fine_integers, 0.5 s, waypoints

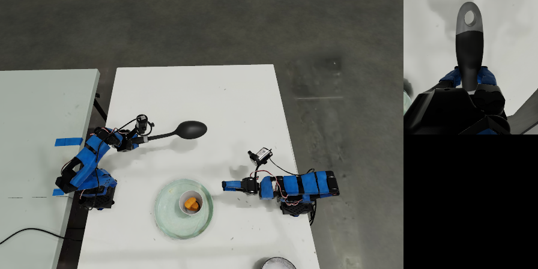R -4 -96 154, -2 99 -16, 9 -16 -98, 51. L 157 219 121, 33 -24 -91, 94 22 28, 28. Camera -198 -32 844, 47 2 -88, 4 -100 -1
-376,-9594,15419,-17298,-879,-493,5137,15711,21928,12136,17407,20920,365,2835

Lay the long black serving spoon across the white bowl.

1494,-6674,16792,-14903,398,-444,5460,15489,16278,21346,18408,14995,707,0
